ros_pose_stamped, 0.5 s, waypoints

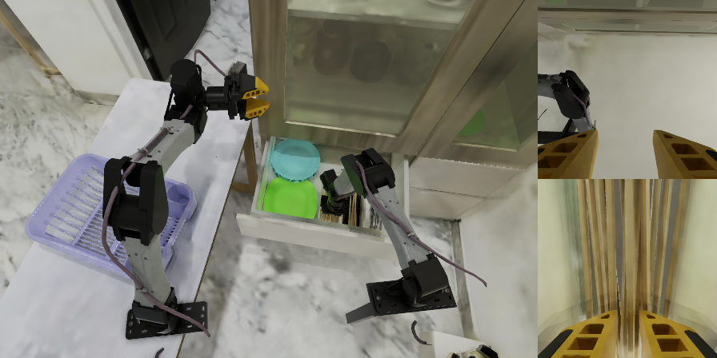R 385 -227 -345, 9 -3 -100, -26 -97 1, 15. L 441 20 290, -9 -100 0, 3 0 100, 42. Camera -87 43 860, 47 -2 -88, -9 -100 -2
right_pose: {position: {x: 0.3846, y: -0.2273, z: -0.3454}, orientation: {x: 0.990, y: -0.130, z: 0.049, w: 0.011}}
right_gripper: {position: 0.0152}
left_pose: {position: {x: 0.4406, y: 0.0196, z: 0.2903}, orientation: {x: 0.705, y: -0.019, z: -0.041, w: 0.707}}
left_gripper: {position: 0.0421}

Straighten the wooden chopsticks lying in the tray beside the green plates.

right_pose: {position: {x: 0.3817, y: -0.2280, z: -0.3465}, orientation: {x: 0.991, y: -0.129, z: 0.045, w: 0.009}}
right_gripper: {position: 0.0074}
left_pose: {position: {x: 0.4407, y: 0.0196, z: 0.2902}, orientation: {x: 0.705, y: -0.019, z: -0.041, w: 0.707}}
left_gripper: {position: 0.0424}
